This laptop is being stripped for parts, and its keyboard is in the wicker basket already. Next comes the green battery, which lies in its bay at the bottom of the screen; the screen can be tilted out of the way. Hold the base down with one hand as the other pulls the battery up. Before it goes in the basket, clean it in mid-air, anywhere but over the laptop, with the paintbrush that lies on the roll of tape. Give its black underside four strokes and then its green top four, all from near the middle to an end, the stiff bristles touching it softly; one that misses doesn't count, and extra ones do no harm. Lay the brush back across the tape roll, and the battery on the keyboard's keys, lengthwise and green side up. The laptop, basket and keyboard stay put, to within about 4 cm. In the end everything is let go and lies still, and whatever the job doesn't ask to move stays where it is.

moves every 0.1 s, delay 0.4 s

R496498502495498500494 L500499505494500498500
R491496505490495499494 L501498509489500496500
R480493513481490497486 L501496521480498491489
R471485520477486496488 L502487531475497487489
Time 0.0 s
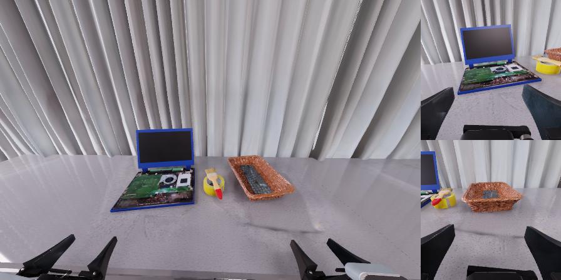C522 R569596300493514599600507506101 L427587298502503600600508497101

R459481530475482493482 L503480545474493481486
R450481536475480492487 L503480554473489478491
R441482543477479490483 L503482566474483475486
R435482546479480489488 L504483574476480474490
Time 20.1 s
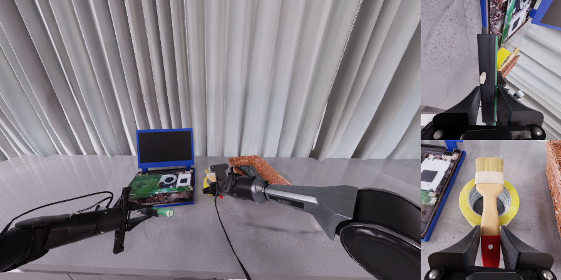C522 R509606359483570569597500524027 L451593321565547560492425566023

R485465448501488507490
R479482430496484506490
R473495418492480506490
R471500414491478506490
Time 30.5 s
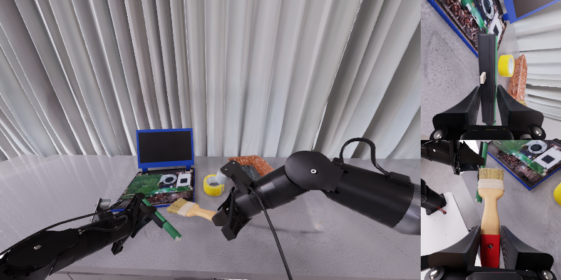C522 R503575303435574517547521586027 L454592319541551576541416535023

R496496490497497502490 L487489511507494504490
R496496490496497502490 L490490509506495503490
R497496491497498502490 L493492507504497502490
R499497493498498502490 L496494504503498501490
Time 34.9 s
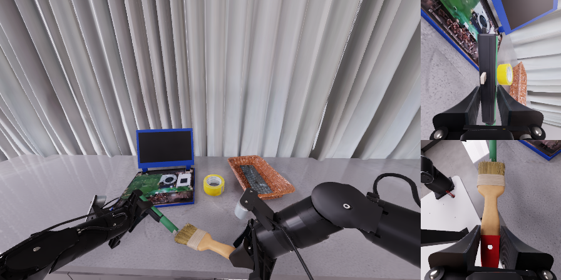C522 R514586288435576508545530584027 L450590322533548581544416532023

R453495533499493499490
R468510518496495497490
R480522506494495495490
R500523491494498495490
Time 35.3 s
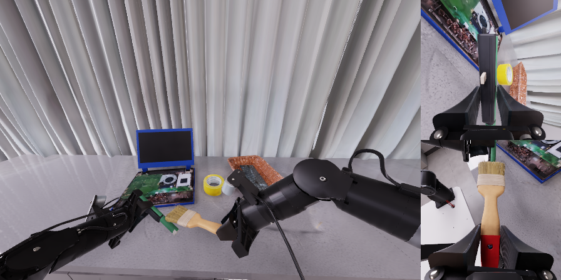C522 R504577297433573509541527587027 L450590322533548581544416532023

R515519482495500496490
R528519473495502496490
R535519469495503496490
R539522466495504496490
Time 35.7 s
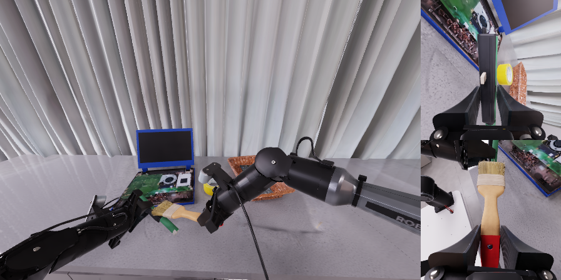C522 R495580303434575503537529588027 L450590322533548581544416532023

R540524465495505496490
R535516472498505499490
R528507480501505500490
R508494499503502501490
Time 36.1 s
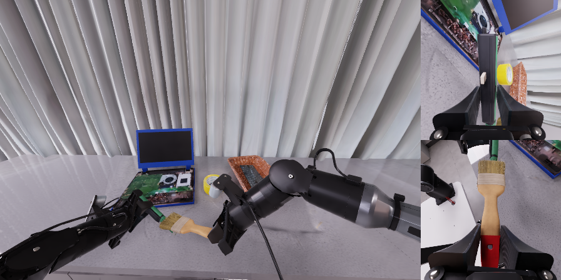C522 R503585296436577502541531586027 L450590322533548581544416532023

R489484514503499502490
R469480531502496501490
R454479540501493500490
R451488538500493499490
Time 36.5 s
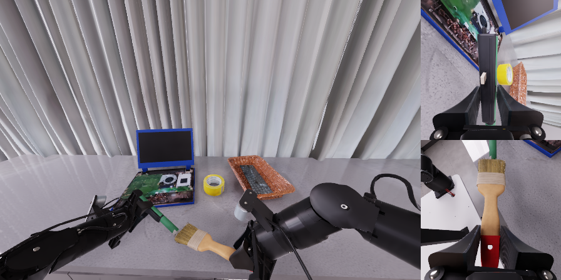C522 R514587288436576507545530584027 L450590321533548581544416532023

R454495532499493499490
R468510516496494497490
R480522505494495495490
R500524490493497495490
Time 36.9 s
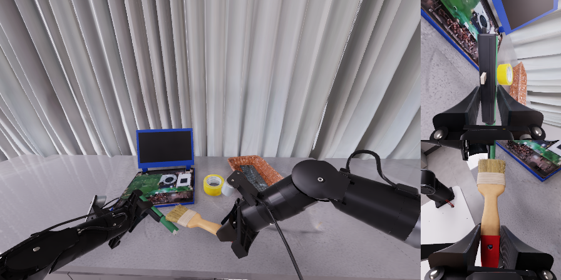C522 R504578297433574509541528587027 L450590321533548581544416532023

R515519482494499495490
R527519473495501496490
R535519468495503496490
R539522464495504496490
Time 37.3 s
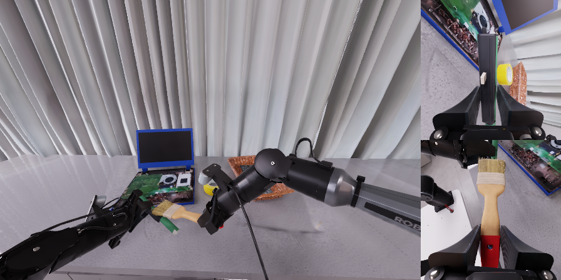C522 R495581303435576503537529588027 L450590322533548581544416532023

R541524464495504496490
R537514471499506499490
R533503478503507502490
R520499500504509498490
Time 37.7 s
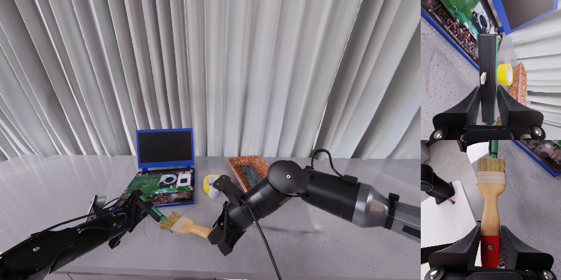C522 R503586296437577501540532586027 L450590321533548581544416532023

R507500521503511493490
R499503549504519487490
R494502571507526485490
R491505585510532486490
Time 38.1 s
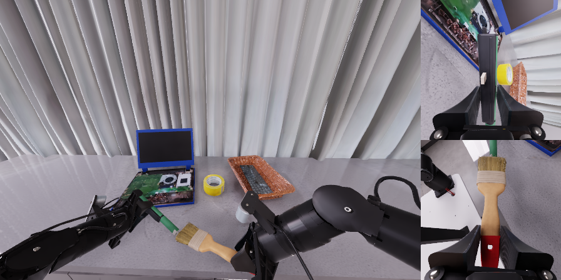C522 R515587287436576508546530583027 L450590322533548581544416532023

R491506591513534488490
R491508593516533492490
R490508593519531495490
R490509592521527498490
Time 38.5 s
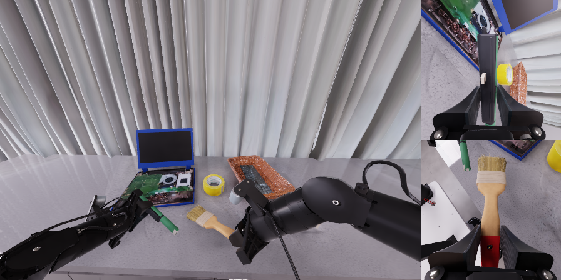C522 R515586300448582524565520573027 L450590322533548581544416532023

R489508590522524500490
R490504575520517502490
R491499561518511502490
R494492539514504501490
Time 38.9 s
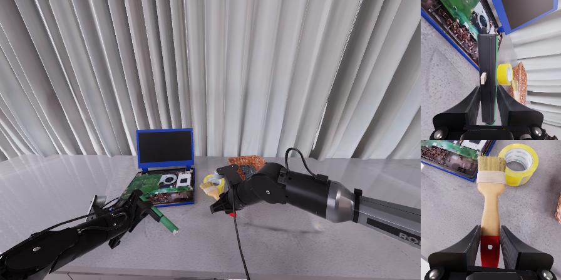C522 R512592327471583548590505544027 L450590322533548581544416532023

R496487523511500499490
R498484513509497498490
R498483510509497498490
R499484510509497498490
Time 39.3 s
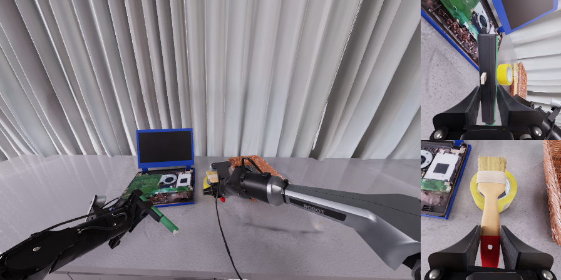C522 R510599348483575564597503523027 L450590322533548581544416532023

R499484510508496498490
R499486508507496497490
R500489505505497497490
R501493503504498498490
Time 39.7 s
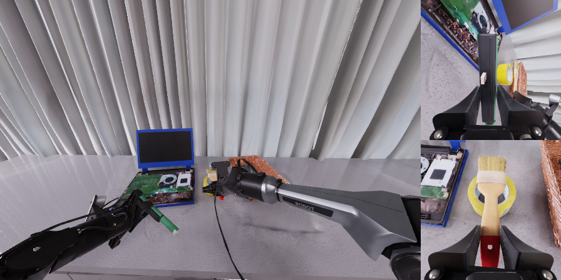C522 R509599351484574566598503521027 L450590322533548581544416532023

R501495501
R500497500
hold
hold
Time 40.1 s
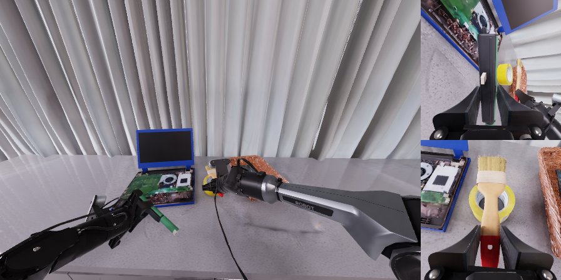C522 R509596353483571569597501523027 L450590322533548581544416532023

hold
hold
hold
R501502499
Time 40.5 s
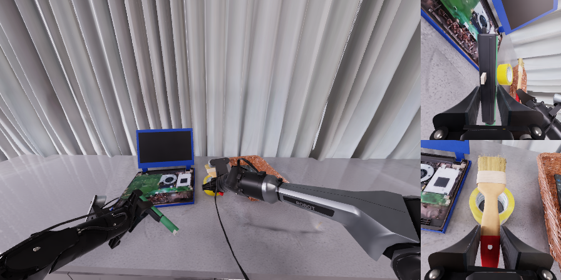C522 R509595353483569570597500524027 L450590322533548581544416532023

hold
hold
hold
hold
R499508505499500499490
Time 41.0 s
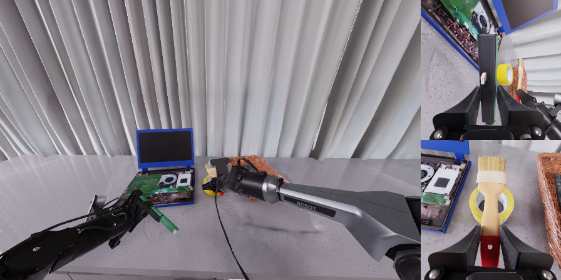C522 R509595353483569570597500524027 L450590322533548581544416532023

R498515510498500499490
R498523514497500499490
R498529516496500498490
R497525511
R498519507
R498510504
R499506503
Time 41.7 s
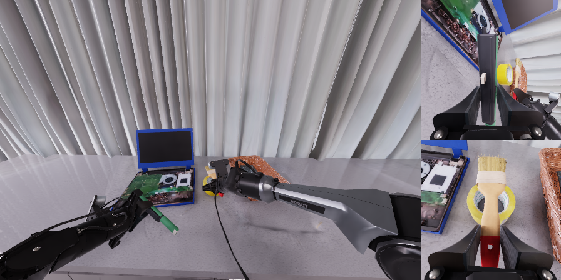C522 R509600355483571569597500524027 L450590322533548581544416532023

R501506502500501500516
R501506501499501500516
R501506501499501499513
R502507500
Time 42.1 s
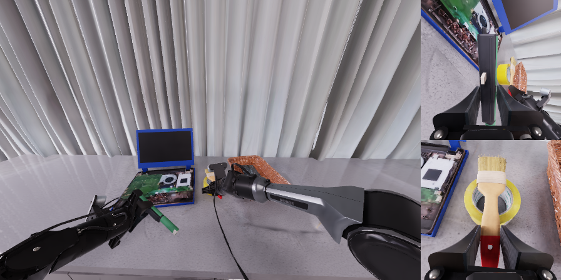C522 R508604357483572568597499525027 L450590322533548581544416532023

R502506500
R502505500
R502503500
R502490498501500501500 L507499507497502499490
